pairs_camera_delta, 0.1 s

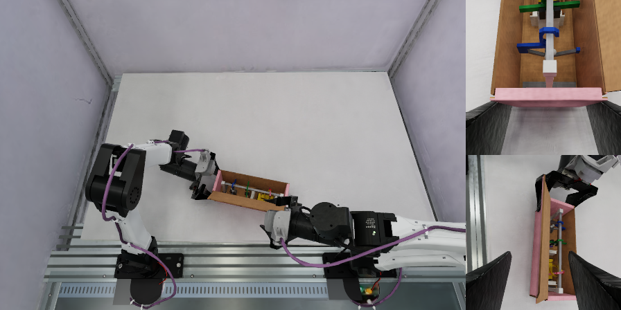R 81 148 769, -86 -11 49, 14 -99 2, 62. L -46 102 994, 91 36 20, -23 84 -48, 78. Camera 946, -4 -50 -87

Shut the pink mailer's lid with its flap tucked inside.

R: position x=-4 y=-2 z=+5 rotation rx=+0.3 ry=-1.5 rz=+3.3 grip=-1 | L: grip=-10
